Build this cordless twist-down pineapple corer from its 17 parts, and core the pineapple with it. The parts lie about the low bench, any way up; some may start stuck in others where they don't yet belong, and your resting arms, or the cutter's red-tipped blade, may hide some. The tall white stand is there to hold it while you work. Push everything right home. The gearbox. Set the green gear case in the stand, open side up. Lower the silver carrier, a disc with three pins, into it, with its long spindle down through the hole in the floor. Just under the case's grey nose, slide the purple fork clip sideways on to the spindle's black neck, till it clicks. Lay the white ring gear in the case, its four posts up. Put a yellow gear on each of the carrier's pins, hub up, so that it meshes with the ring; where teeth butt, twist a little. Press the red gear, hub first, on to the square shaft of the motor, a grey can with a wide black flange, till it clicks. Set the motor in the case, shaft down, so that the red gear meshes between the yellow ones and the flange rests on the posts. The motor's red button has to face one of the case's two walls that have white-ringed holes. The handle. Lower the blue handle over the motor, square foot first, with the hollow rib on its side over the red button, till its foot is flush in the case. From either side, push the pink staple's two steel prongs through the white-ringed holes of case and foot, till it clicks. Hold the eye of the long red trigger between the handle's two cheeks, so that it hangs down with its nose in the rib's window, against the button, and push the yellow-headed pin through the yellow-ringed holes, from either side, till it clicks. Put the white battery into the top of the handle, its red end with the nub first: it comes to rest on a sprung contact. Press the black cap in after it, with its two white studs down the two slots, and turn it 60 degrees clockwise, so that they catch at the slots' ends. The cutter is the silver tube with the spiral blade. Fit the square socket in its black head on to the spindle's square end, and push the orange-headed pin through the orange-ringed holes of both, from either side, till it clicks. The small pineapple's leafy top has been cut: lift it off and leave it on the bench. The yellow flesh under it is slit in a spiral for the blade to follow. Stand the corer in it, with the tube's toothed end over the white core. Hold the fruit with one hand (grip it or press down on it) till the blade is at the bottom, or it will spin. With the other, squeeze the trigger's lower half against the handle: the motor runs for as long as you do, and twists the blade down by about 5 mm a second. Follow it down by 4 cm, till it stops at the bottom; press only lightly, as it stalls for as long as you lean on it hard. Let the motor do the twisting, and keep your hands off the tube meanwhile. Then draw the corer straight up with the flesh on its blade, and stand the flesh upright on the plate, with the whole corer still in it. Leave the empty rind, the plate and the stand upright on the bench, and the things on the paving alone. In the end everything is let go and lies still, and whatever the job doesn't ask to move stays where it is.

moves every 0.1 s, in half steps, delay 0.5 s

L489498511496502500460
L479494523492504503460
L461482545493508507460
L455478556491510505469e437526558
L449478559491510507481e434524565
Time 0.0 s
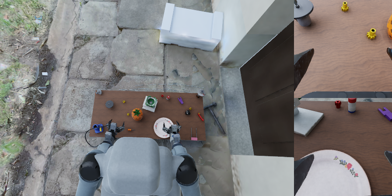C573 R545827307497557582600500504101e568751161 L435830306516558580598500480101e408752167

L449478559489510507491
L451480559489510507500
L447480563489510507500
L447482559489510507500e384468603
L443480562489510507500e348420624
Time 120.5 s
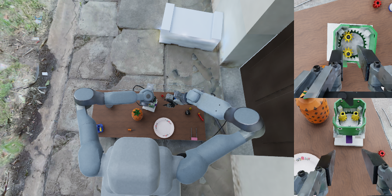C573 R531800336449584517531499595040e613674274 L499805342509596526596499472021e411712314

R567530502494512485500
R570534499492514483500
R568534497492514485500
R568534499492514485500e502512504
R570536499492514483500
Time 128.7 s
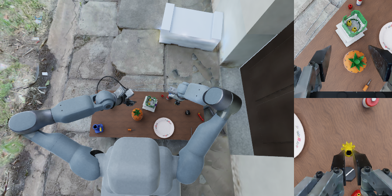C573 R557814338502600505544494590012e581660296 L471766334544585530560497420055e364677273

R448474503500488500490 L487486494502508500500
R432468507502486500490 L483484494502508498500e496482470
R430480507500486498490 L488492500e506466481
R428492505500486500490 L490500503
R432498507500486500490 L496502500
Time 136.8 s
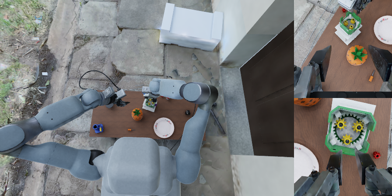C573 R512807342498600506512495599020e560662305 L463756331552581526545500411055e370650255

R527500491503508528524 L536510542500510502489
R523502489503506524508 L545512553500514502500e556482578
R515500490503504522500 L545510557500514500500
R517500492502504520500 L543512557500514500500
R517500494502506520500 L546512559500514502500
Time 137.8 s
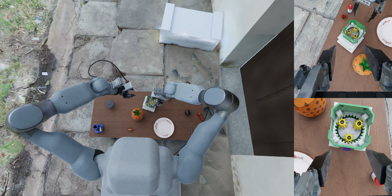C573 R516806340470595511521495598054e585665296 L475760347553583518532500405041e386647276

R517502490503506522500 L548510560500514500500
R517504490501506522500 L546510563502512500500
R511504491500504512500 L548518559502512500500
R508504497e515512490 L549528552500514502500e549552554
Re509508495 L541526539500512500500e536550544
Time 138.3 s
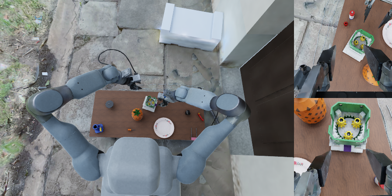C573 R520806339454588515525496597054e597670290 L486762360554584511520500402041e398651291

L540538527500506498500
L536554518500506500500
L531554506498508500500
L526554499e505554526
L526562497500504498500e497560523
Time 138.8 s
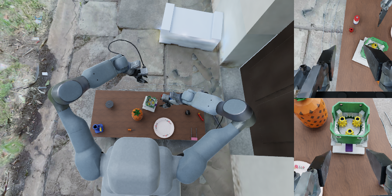C573 R523806338446582518529498596054e604674285 L498768374553584504507500400041e412660304

L531568486
L529570488500504498500
L529568488
L529570488498504500500e508566519
L527570487498504500500e506572517
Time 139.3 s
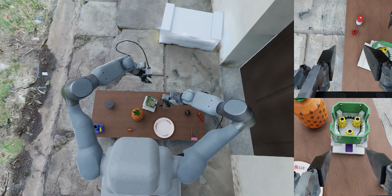C573 R522806338445582518528498596054e605675285 L505781376553585501502501400041e419671311

L533568488498504498500
L529568488
L527568491500504498500e515566510
L523572491e511574507
L529570488498502498500
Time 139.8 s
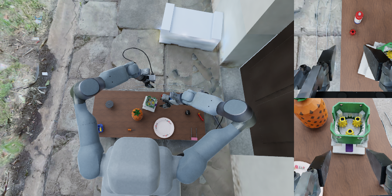C573 R522806338445582518528498596054e605675284 L511798374553585499498500400041e422684316

L527562489
L523552493500504500500e514558500
L514544496e506556497
L517532494
L515526494
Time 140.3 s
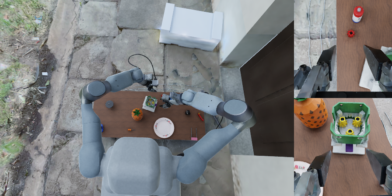C573 R522806338445582518528498596054e605675284 L517816372552585497495500400041e426699318

L512520497
L510516497
L508516499500502498500e498532496
L508516497e495536495
L510514497
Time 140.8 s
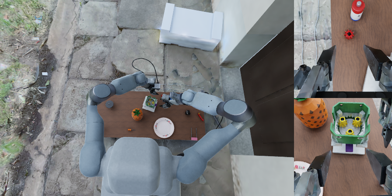C573 R522806338445582518528498596054e605675284 L521826370552586496493500400041e430710318

L508512497
L506510497
L506506497
L504502500e498512496
Le496512499
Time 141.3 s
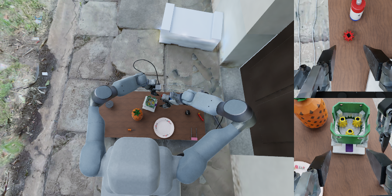C573 R522806338445582518528498596054e605675284 L523830370552585496492500400041e431715318

L503500496
hold
hold
hold
hold
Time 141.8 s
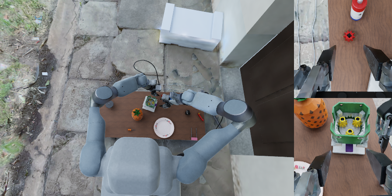C573 R522806338445582518528498596054e605675284 L524831370552585496491501400041e431717317

hold
hold
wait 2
L506510499
L512520500
L520530498
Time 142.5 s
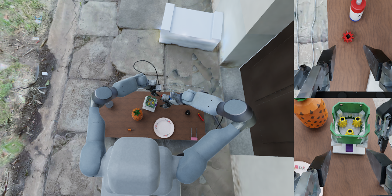C573 R522806338445582518528498596054e605675284 L524831369552585496492500400041e431718317

L520532498
L516530500e517538490
L508522503e509534491
L512514500
L512512500
L512514499
L508514499
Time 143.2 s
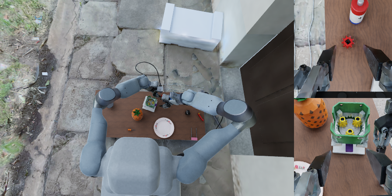C573 R522806338445582518528498596054e605675284 L527837369552585496491500400041e435722316

L506510499e503520494
L506510499e503522492
L510508499
L504506501
hold
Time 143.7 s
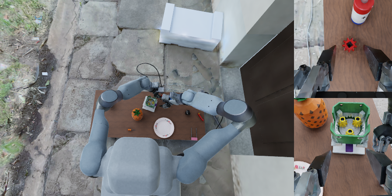C573 R522806338445582518528498596054e605675284 L529841369552585496492500400041e437728315

hold
hold
L504498500
hold
hold
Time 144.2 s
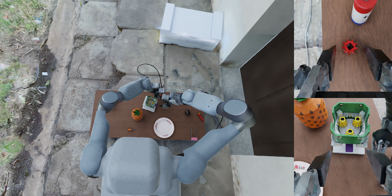C573 R522806338445582518528498596054e605675284 L530843369552585496492500400041e439731314

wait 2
L500500500500500500470
L500500500500500500470
L500500500500500500479
L500500500500500500490
L500500500500500500490
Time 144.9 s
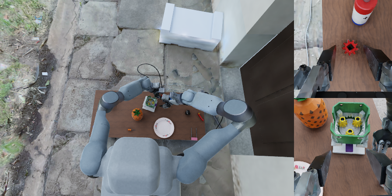C573 R522806338445582518528498596054e605675284 L531843369552585496492500400041e439731314

L500500500500500500490
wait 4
L500488500
L500476500
L497452504
L491434507
R490496503500496504500 L471436514502496500490e442474505
R480494504501494508500 L454444518500492500490e433482498
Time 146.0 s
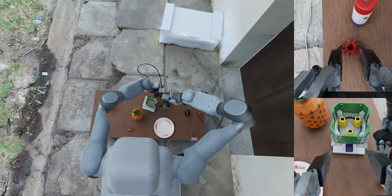C573 R522806338445582518528498596054e605675285 L531843369552585496492500400022e438730314

R481494508501496508500 L459460513500492498490
R469492510501492512500 L458466515500494498490
R453488514502488516500 L448468517500494500490
R450488516500488518500 L435466524500492500490
R469492512501494512500 L462474515
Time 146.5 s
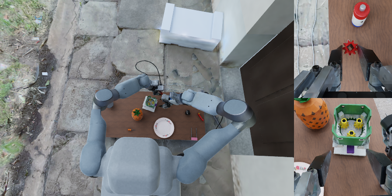C573 R521806338443580517527499596054e604676285 L524831371552585497495500400022e429724315

R469492512501492512500e499526510 L463476513500496500490
R453486512500488518500 L451472514500494500490
R446486519502488520500 L433466527502490500490e444486485
R468494514501494512500 L458476517e465494490
R465492512500492514500 L462480505500494500490
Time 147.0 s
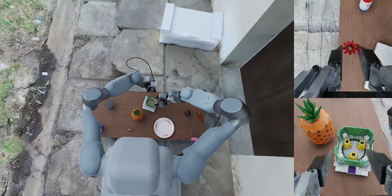C573 R512803339433573512519501598054e603680289 L512824375552585500500500400022e417721314

R451486514500488518500 L447480499500494500490
R446486517502488520500 L431476509500490500490
R448486517502488520500e483548522 L433484498500490500490
R448488517501488520500e480554521 L437490484500490500490
R446486517502488520500 L435496478500488500490
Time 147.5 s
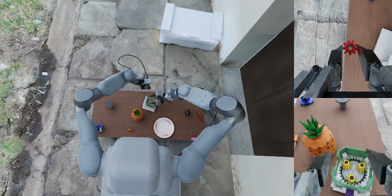C573 R501800341422562505509503599054e600688293 L500819377552585503506500400022e405717311

R460490515502492514500 L436500474500488500490
R475494511501494510500 L438502470500490500490
R481494508501496508500 L437506466500490500490
R487498506 L463504474500494500490
R492498503e504518498 L460506473498492500490
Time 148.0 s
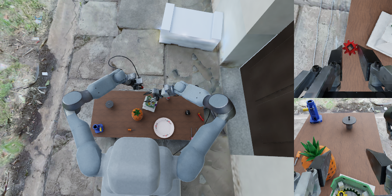C573 R488796344412547496497503600054e595697298 L482816376551585508516500401022e392715305

R496498502e507518495 L448506470500490498490
R499498504 L427510467500488500490
L461506475498494500490
L465506474498494500490
L448508470500490500490
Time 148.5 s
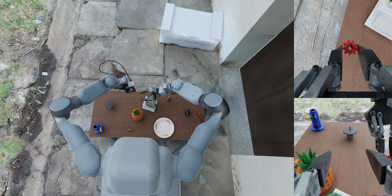C573 R484795345410543493494502600054e592702301 L469816371551585512523501403022e380714296

L427512467498486500490
L458508473498492500490
L461506477500494500490
Re505512495 L448506470500492500490
Re505512495 L427512467498488500490
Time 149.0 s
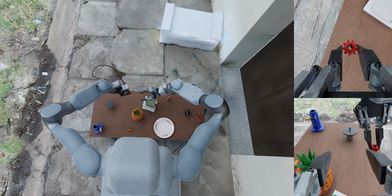C573 R483794346410543494494502600054e593703300 L453817364549585518532501405022e370712286

L459508475498492500490
L461508475500492500490
L448506470500490500490
L429512465498488500490
L459508477498494500490
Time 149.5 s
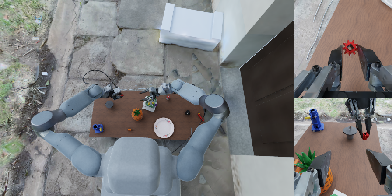C573 R483795346410543493494502600054e593704300 L439819358548585521540500409022e362711275

L463508476498494500490
L461506477500492500490
L453508476500492500490
L465506478498494500490
L472506483
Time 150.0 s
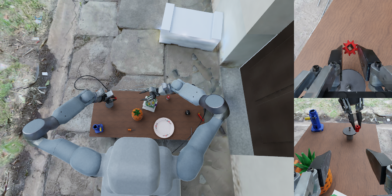C573 R483794346410543494494502600054e594705300 L426820352546585525547500412022e357709264

Re505510495 L482506486498496500490
Re505510495 L484506488
L484504488
L484504488500498500490
L485504490
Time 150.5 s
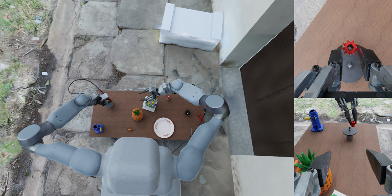C573 R483794346410543494494502600054e594705299 L418821348545585527552500415022e354708257

L486506488500496500490
L487504490
L493504491
L499502494
L500504496
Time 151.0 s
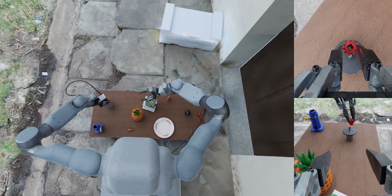C573 R483794346410543494494502600054e595706299 L414821346544585529554500416022e353707254

L500504496
L500504496
L500502496
L500502496
L500502496
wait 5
L500510498
L502520498
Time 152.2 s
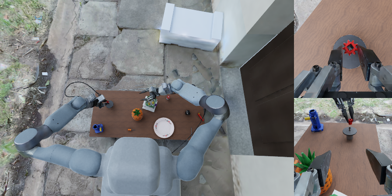C573 R483794346410543494494502600054e595706299 L412822345544585529555500416022e353707253

L504520498500498500490
L502514500
L502510500
L502508502
L500510502
L500510502
L500514500
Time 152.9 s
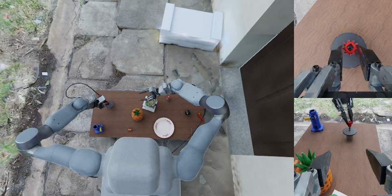C573 R483794346410543494494502600054e595706299 L412825344543585530556500417022e353707254

L500514502
L500510500
L500512500
L500514500
L500512500
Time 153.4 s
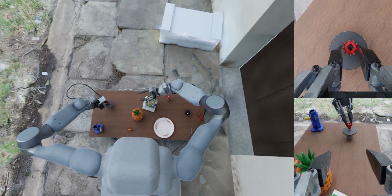C573 R483794346410543494494502600054e595706299 L413827344544585530556500417022e353708255

L498512500
L500512502
L500510502
L498510498
L498508496
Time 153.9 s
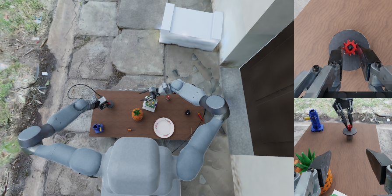C573 R483794346410543494494502600054e595706299 L413830344544585530556500417022e354709256

L498508496
L498510496
L498510496
L498508496
L498508496
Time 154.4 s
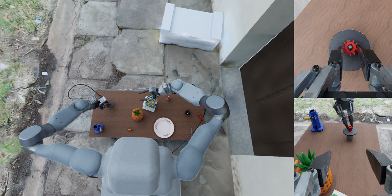C573 R483794346410543494494502600054e595706299 L413830345544584530556501417022e354709257

L498510496
L498510496
L498508496
L498508496
L498510496
L498510496
L498508496498500500518
L498506496498500500518
L498502498498500500513
L500496504
L487468496
L474440487
L475440493
L490456499
L498476502
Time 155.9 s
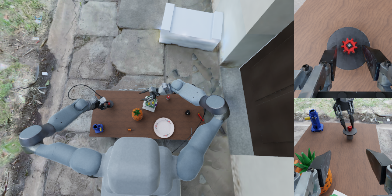C573 R483794346410543494494502600054e595706299 L413832343544585529556499417038e354709255

L499488504
L503494506
L503494506
L503494506
L501494506
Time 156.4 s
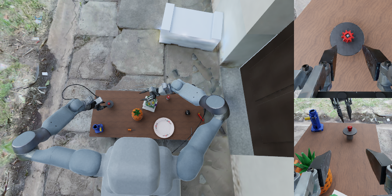C573 R483794346410543494494502600054e595706299 L408822340544585529556499417038e352706249

L501494506
L500496504
L500496504
L500496504
L500496504
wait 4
L500506500500496502540
L502512500498494502540
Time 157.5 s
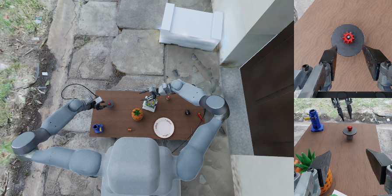C573 R483794346410543494494502600054e595706299 L408821341544585529556500417038e352705248

L505514495498494500540
L505518493498494500528
L503520492498492502516
L505520491496492502507
L505514489
L503508492
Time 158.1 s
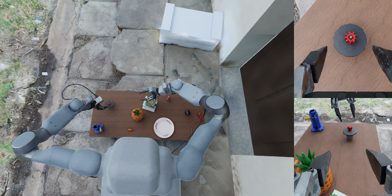C573 R483794346410543494494502600054e595706299 L408822342542585531559500419078e352706249

L501506494
L501506494
L501506494
L501506494
L501506494
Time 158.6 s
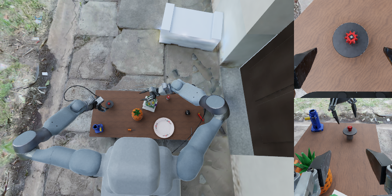C573 R483794346410543494494502600054e595706299 L408824341540586532562500422094e352706250

L501504494
L501502496
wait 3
L502512504
L507522507
L513532510
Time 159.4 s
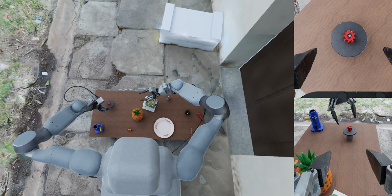C573 R483794346410543494494502600054e595706299 L409825340540586532562500422094e352707251

L511532511
L509530509
L505522507
L505518507
L505514507
L505514507
L503514508
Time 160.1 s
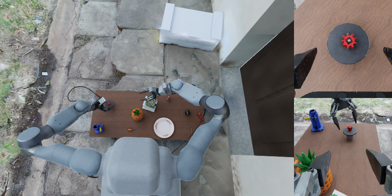C573 R483794346410543494494502600054e595706299 L412832342540586531562500422094e354709255

L503510506
L503510506
L503510506
L502508504
L498502502
